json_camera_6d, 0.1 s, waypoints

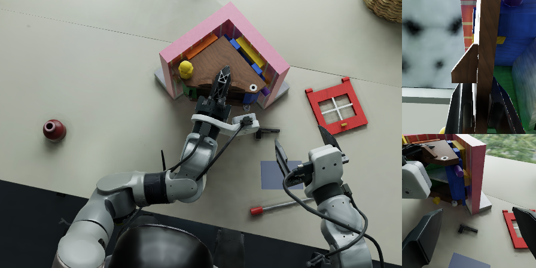R 180 6 790, -28 -82 51, 96 -29 7, 79. L 50 -115 808, 33 -92 21, 1 22 97, 10. Camera 936, 0 -25 -97
{"right": {"position": [0.180, 0.006, 0.790], "rotation": [-0.092, -0.502, -0.860, 0.956, -0.286, 0.065], "gripper": 0.079}, "left": {"position": [0.050, -0.115, 0.808], "rotation": [0.945, 0.316, -0.085, 0.012, 0.224, 0.975], "gripper": 0.010}}

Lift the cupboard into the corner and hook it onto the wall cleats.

{"right": {"position": [0.180, 0.006, 0.791], "rotation": [-0.090, -0.502, -0.860, 0.956, -0.286, 0.067], "gripper": 0.080}, "left": {"position": [0.050, -0.113, 0.815], "rotation": [0.946, 0.313, -0.088, 0.012, 0.238, 0.971], "gripper": 0.000}}
